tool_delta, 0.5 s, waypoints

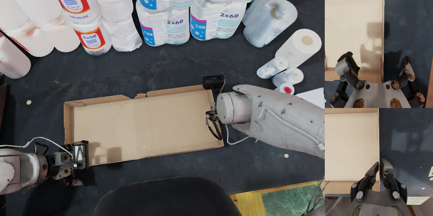R 187 766 220, -3 98 21, 99 0 14, 2. L -248 762 54, 57 81 15, 14 8 -99, 120. Camera 801, 0 95 31, 100 0 0

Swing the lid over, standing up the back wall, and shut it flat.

R500500500500500500498 L501510505492512495500
